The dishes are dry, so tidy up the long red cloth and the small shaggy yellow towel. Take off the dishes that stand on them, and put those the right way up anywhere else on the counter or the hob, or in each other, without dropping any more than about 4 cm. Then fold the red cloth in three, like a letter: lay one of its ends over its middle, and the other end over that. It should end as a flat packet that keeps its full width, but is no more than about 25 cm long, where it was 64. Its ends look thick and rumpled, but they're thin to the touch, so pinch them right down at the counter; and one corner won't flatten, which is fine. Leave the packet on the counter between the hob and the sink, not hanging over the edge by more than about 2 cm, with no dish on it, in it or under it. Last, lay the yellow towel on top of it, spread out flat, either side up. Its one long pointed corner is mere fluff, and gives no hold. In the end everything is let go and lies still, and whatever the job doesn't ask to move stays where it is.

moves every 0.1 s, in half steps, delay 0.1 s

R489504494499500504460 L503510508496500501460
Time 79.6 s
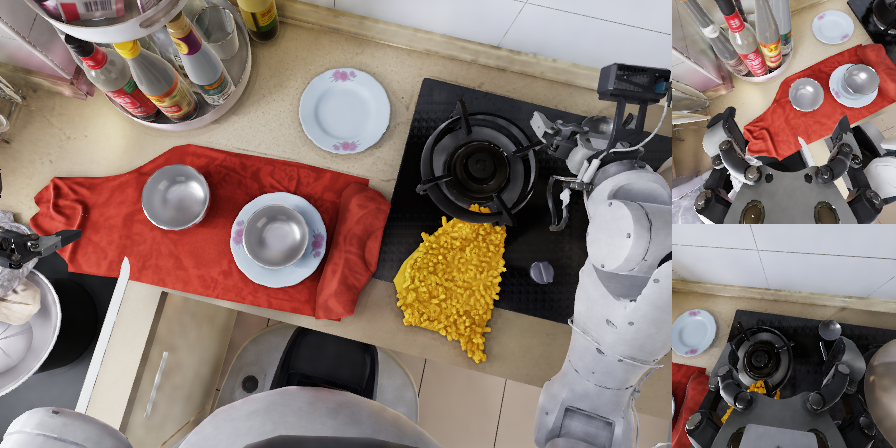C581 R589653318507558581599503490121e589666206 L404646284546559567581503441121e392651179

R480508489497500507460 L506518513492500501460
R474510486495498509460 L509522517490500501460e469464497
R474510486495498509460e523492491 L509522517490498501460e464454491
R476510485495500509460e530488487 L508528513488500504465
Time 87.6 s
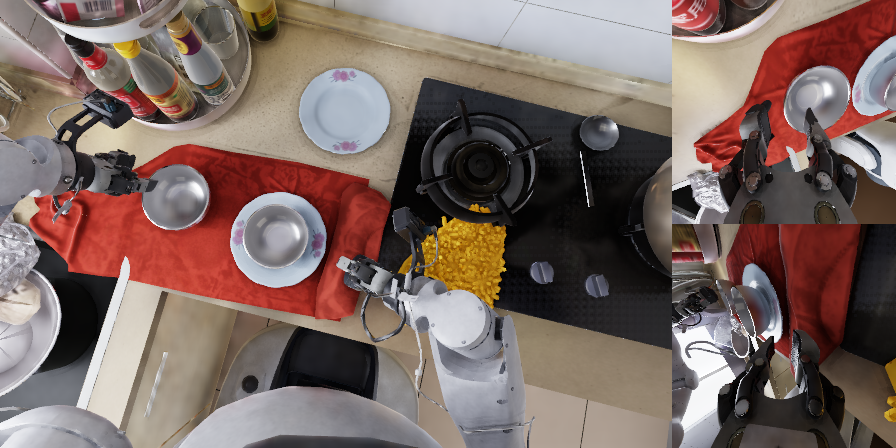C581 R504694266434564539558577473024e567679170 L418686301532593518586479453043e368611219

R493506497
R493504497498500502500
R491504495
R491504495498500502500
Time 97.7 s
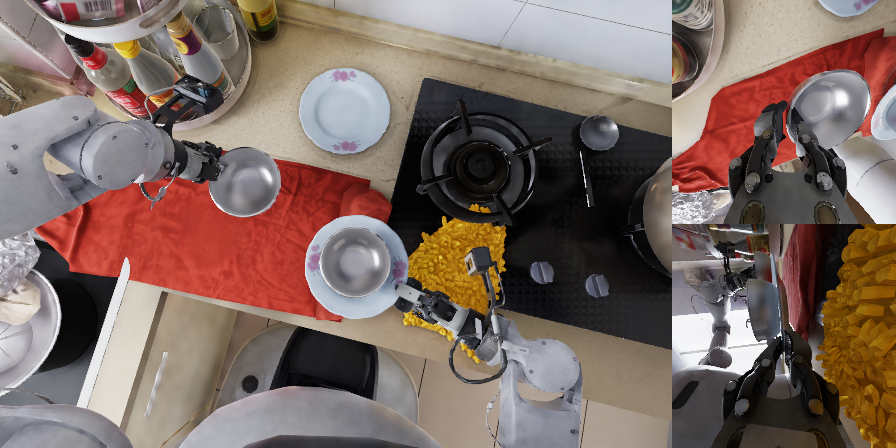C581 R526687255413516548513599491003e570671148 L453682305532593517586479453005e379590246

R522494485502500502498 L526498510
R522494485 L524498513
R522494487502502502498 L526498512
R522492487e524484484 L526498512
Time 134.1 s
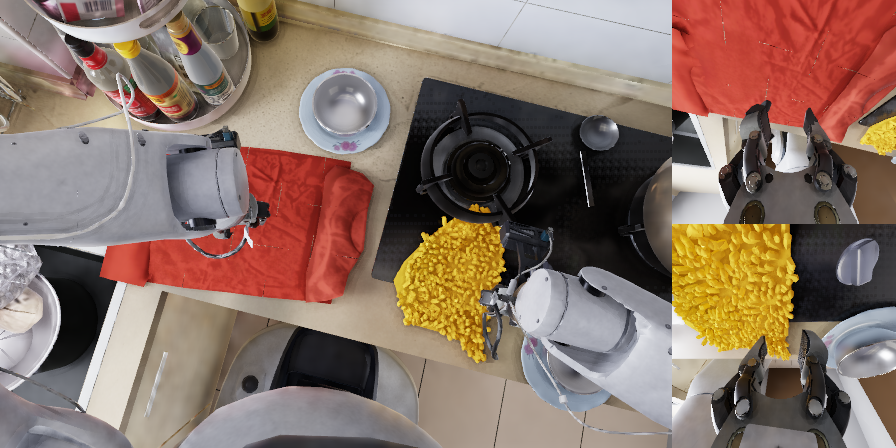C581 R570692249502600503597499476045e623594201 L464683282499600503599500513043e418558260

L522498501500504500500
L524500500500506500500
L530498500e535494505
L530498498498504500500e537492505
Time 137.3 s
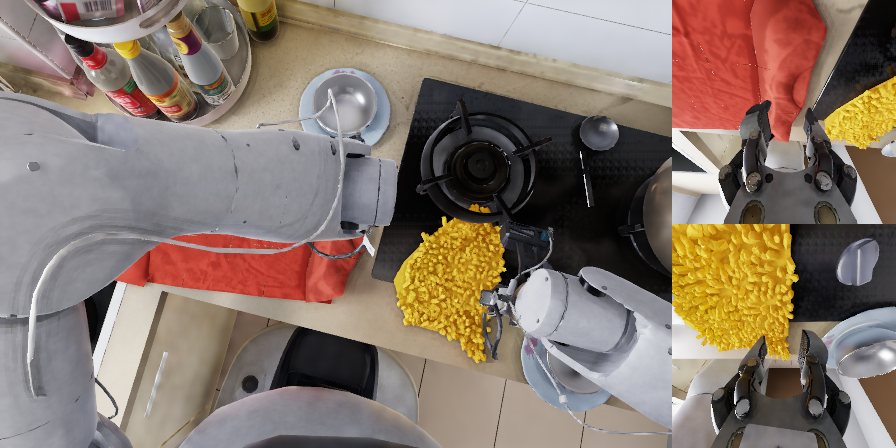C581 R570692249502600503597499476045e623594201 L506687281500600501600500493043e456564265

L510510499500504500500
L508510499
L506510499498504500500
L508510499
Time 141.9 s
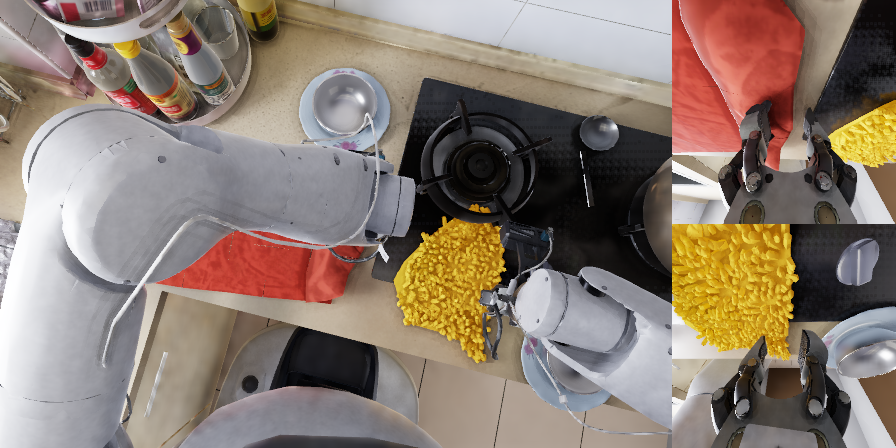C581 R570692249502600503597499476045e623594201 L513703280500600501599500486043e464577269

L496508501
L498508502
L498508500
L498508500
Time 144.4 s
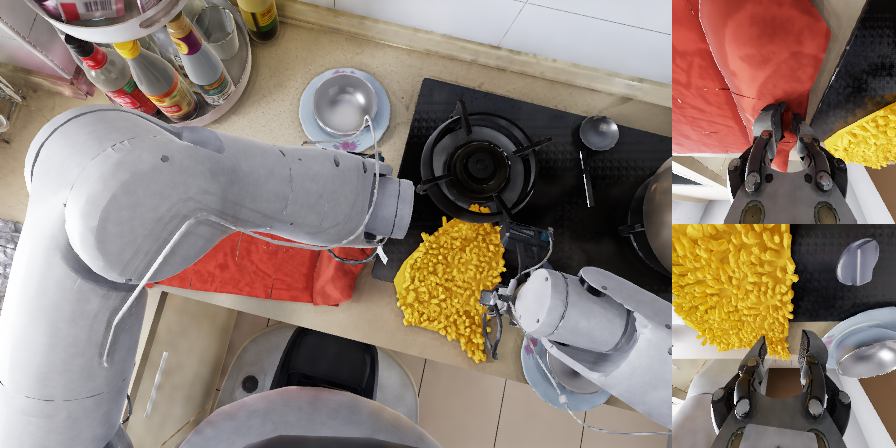C581 R570692249502600503597499476045e623594201 L512702280500600501599500486008e464576269

L509438482
L517428481500504498493
L521422479500506498493
L527418480
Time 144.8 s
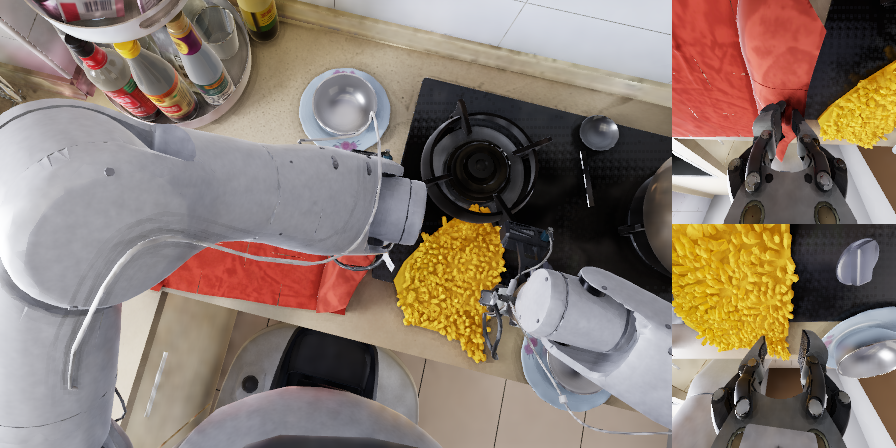C581 R570692249502600503597499476045e623594201 L514690276500600500599501483008e462568265

L532418481500504500493
L534420483e511450454
L536424486502504498493e515452449
L533428489502506498493
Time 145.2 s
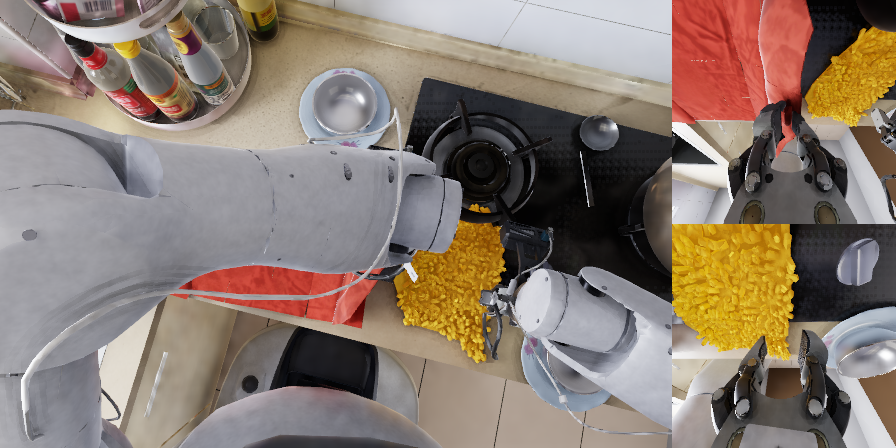C581 R570692249502600503597499476045e623594201 L519674272499600500598501481008e462558258

L531430489
L519458495
L510486499e509490482
Le510494488
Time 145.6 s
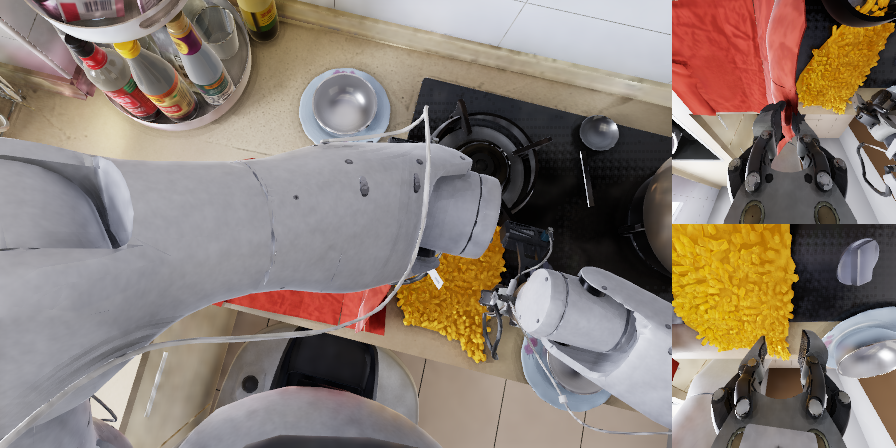C581 R570692249502600503597499476045e623594201 L524663271500600500598500479008e462553253

hold
hold
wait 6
L490498501
L478496503
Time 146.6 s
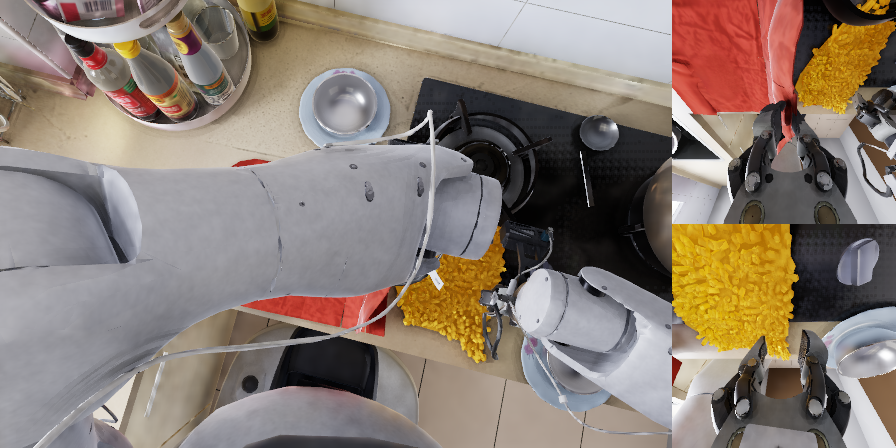C581 R570692249502600503597499476045e623594201 L524663270500600500598500479008e463552251

L471494506
L469494507e489480481
L469494507e493480479
L467494509
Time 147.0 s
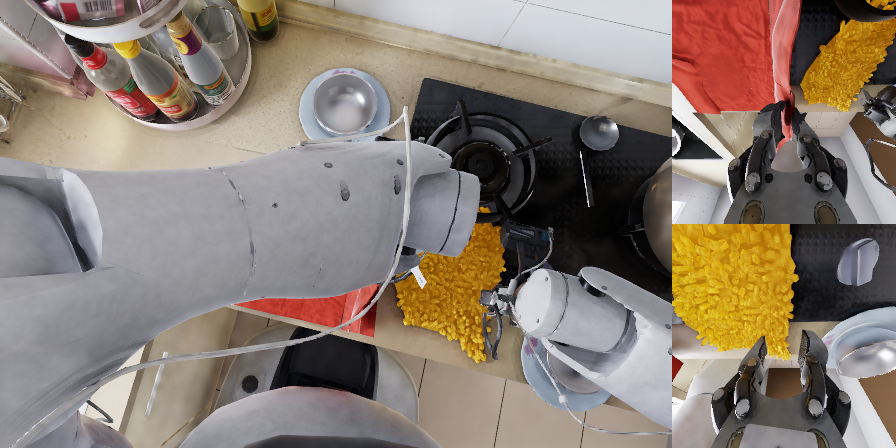C581 R570692249502600503597499476045e623594201 L519662271501600500598499478008e460549250

L475496506
L477498506
L473498506
L469498509
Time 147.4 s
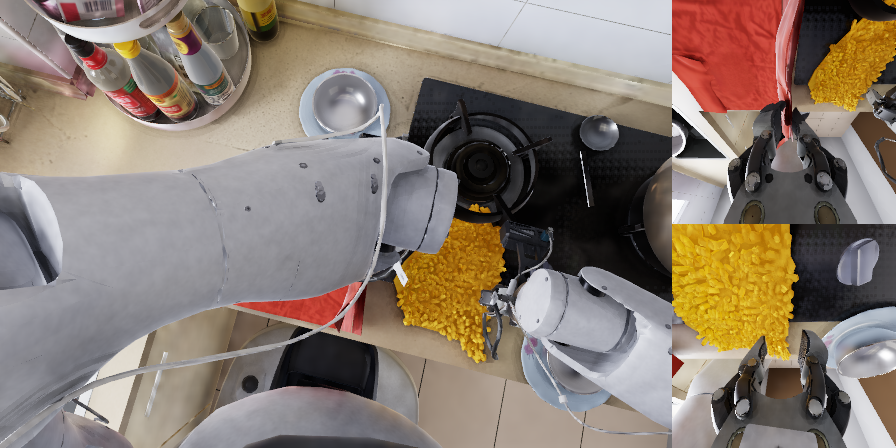C581 R570692249502600503597499476045e623594201 L513662271500600500598500478008e457547248

L469498507e485490492
L469498507e484490490
L469498507
L475498506
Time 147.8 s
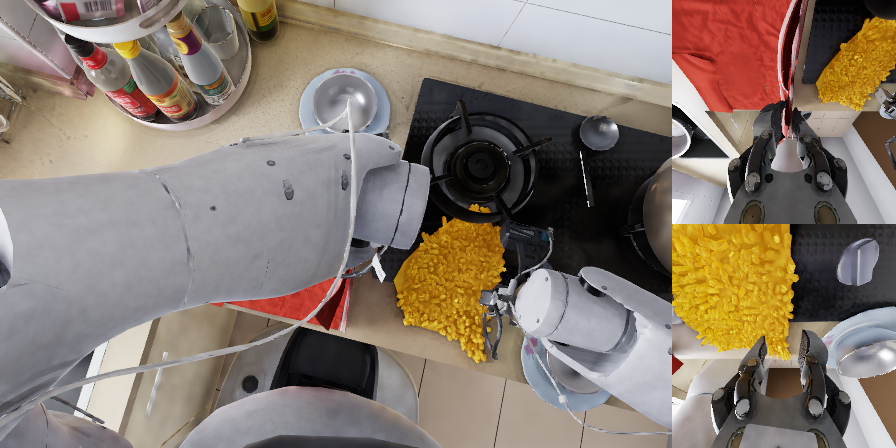C581 R570692249502600503597499476045e623594201 L508661273500600500598500478008e454545247

L475500506
L471502506
L469504507
L469504509
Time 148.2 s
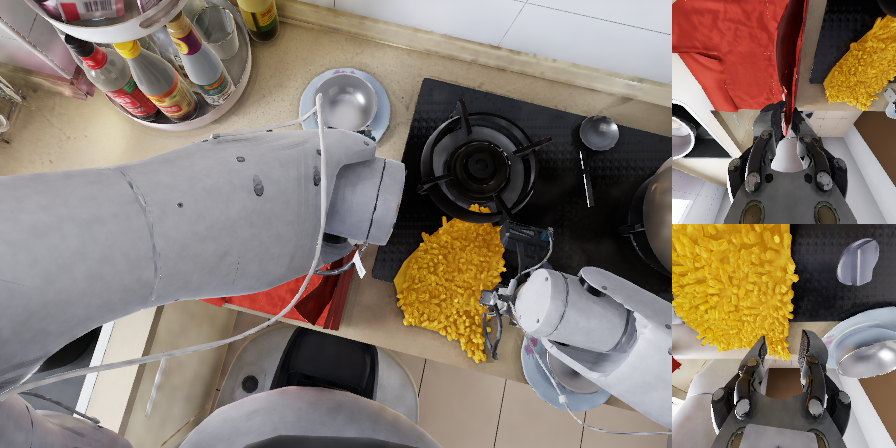C581 R570692249502600503597499476045e623594201 L502661273500600500598500478008e450544247

L469504509
L469504509
L469504507
L479504505
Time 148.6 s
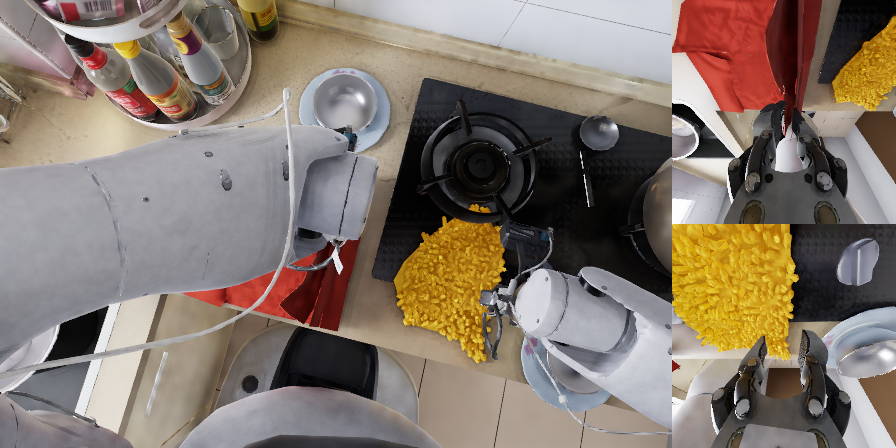C581 R570692249502600503597499476045e623594201 L496662274500600500598500478008e446544247

L479504505
L475506508
L469506509
L469506509
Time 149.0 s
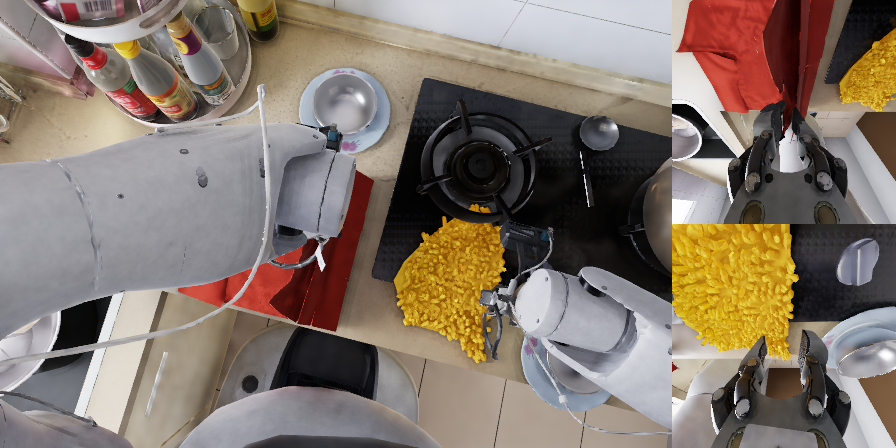C581 R570692249502600503597499476045e623594201 L492663275500600500598500478008e443544247

L471506508e473504508
L471506508e473504508
L471508506
L474508504
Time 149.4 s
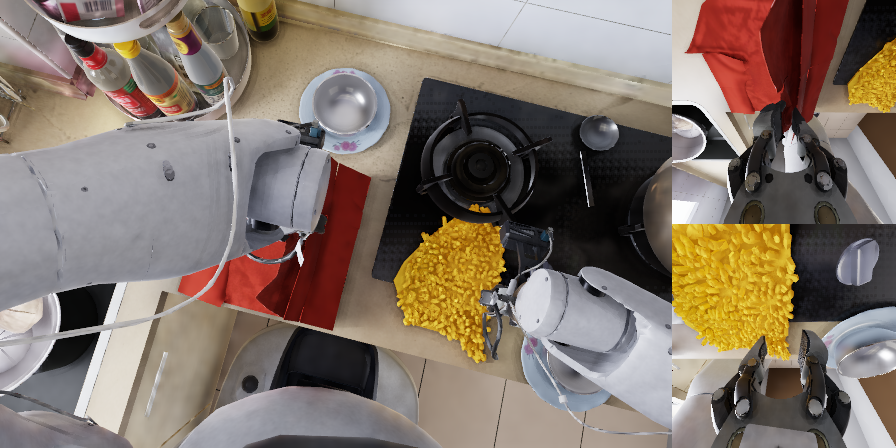C581 R570692249502600503597499476045e623594201 L486664277500600500598500478008e439544248

L474508504
L473508506
L471510506
L471510508
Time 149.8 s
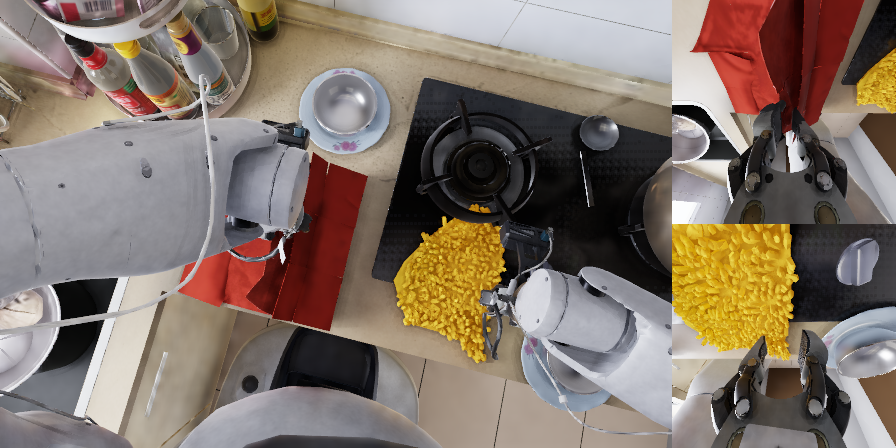C581 R570692249502600503597499476045e623594201 L481666278500600500598500478008e436544248

L471510506
L471510506
L471510506
L479508505
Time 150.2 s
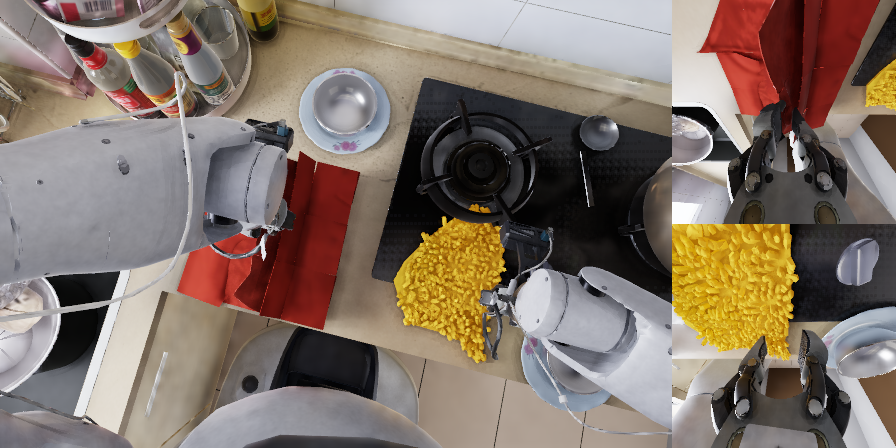C581 R570692249502600503597499476045e623594201 L475668279500600500598500478008e433545248

L479510505
L477512506
L473516506e477510511
L472518504e477512511
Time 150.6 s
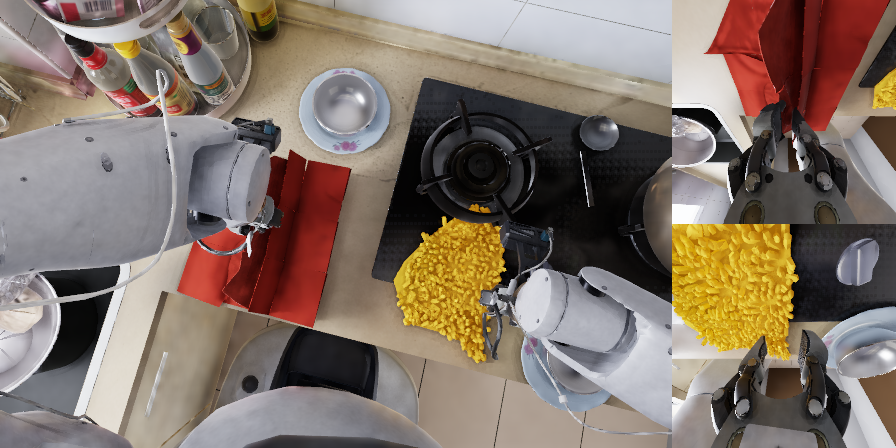C581 R570692249502600503597499476045e623594201 L471669280500600500598500478008e431545249

L472518502
L472518504
L472518504
L482512501
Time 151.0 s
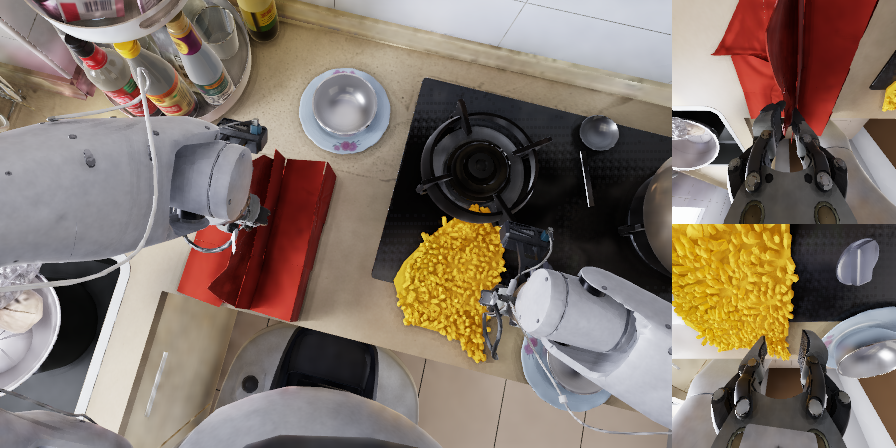C581 R570692249502600503597499476045e623594201 L466672281500600500598500478008e427547250

L484512500
L480516503
L474520504
L474520504
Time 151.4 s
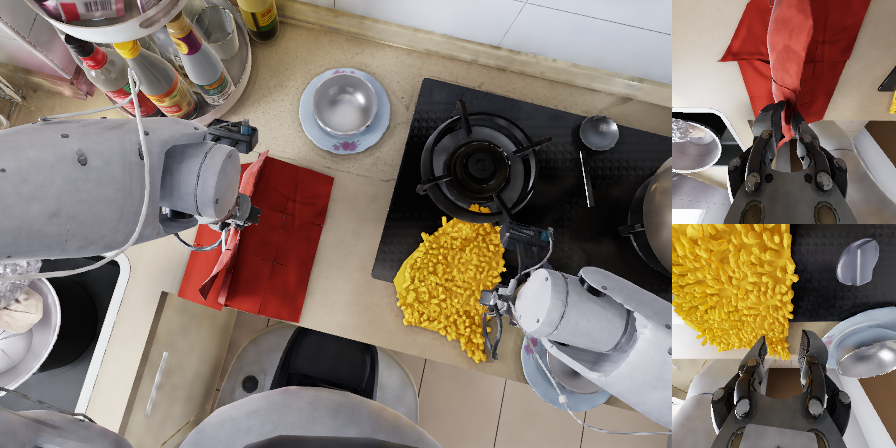C581 R570692249502600503597499476045e623594201 L462675282500600500598500478008e426548251

L474520504
L474520504
L476516504
L478518503
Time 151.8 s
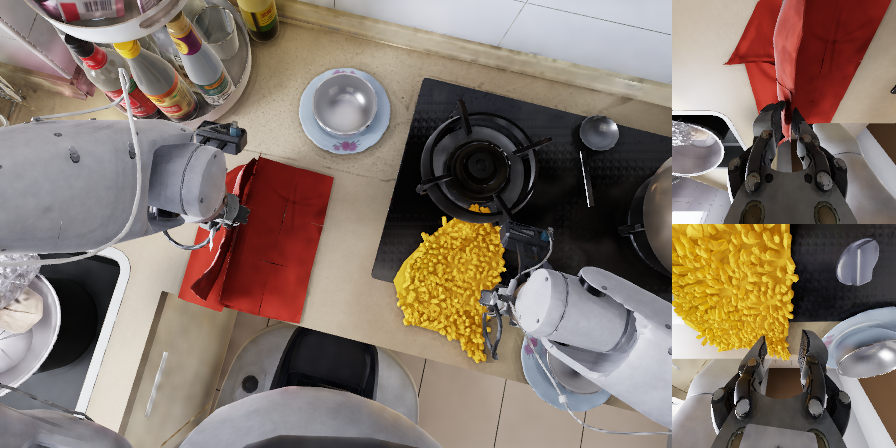C581 R570692249502600503597499476045e623594201 L457678282500600500598500478008e424549253

L478520503
L476522504e482516513
L476522504e482518513
L476524504
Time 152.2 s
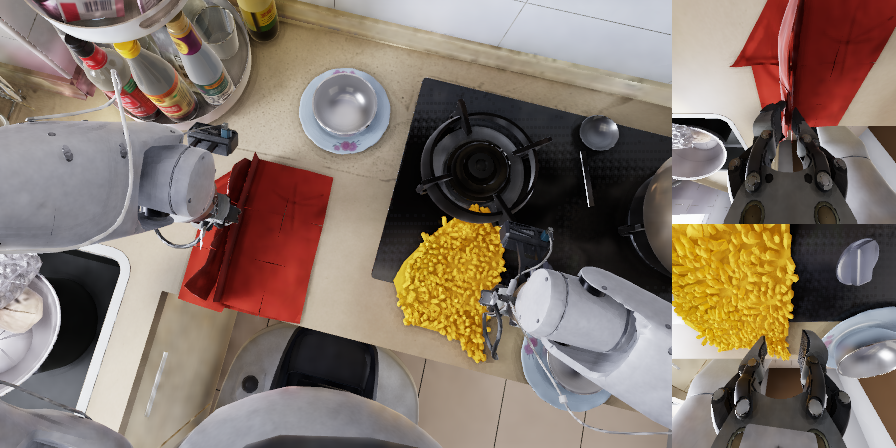C581 R570692249502600503597499476045e623594201 L453682283500600500598500478008e422551254

L482518503
L484518502
L482522503
L480524503
